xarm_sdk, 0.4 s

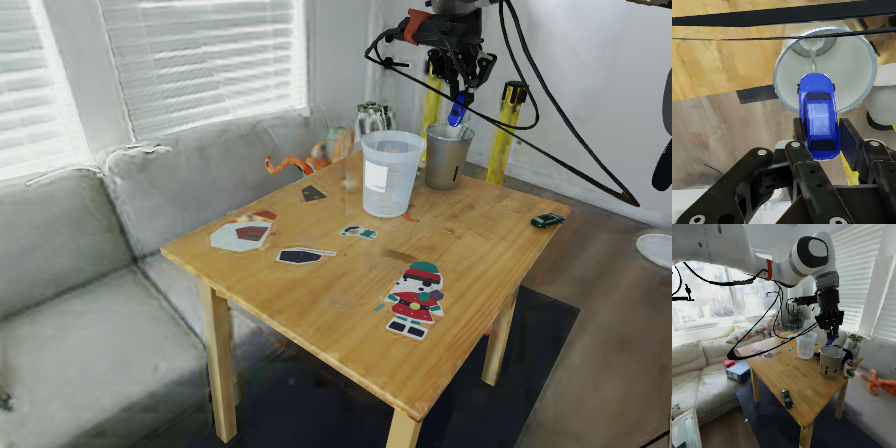R 598 -241 195, -8 -29 -95, 96 -27 0, 32. Camera 323 605 420, 48 -71 -52, -83 -56 0
arm.set_servo_cartesian([597.8, -240.9, 195.2, 179.8, 17.8, 74.1])
arm.set_gripper_position(306)

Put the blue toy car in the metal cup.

arm.set_servo_cartesian([608.5, -244.5, 191.1, 179.9, 18.1, 75.0])
arm.set_gripper_position(0)
